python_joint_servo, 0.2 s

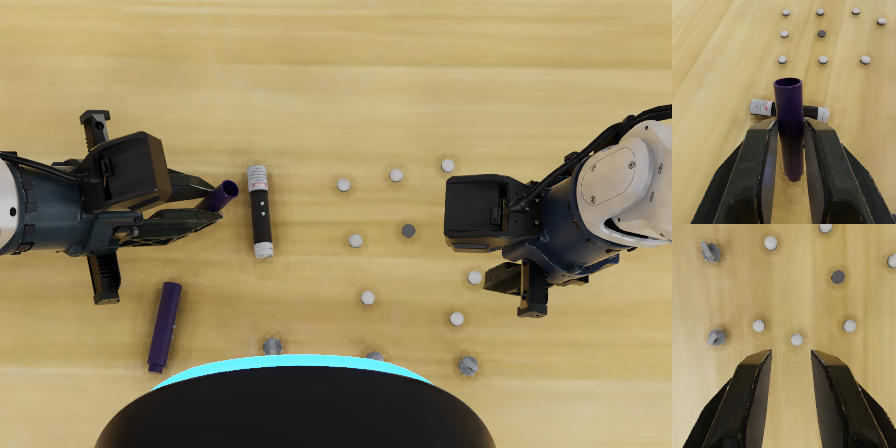R joints -70 -70 97 -22 53 32 28, 221 -105 52, 0 37 -93, 100 -6 -2, 20. L joints -23 59 -50 -4 -35 9 -40, 256 77 54, 22 -79 -57, -97 -25 -3, 13. Camera 0 1 842, 30 -1 -95, 1 -100 1
right.servo_j([-1.230, -1.223, 1.699, -0.390, 0.917, 0.567, 0.495])
right.gripper.move(0.020)
left.servo_j([-0.404, 1.037, -0.870, -0.073, -0.604, 0.154, -0.697])
left.gripper.move(0.013)

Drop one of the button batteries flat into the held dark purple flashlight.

left.servo_j([-0.294, 0.964, -0.813, 0.105, -0.647, -0.145, -0.766])
left.gripper.move(0.000)
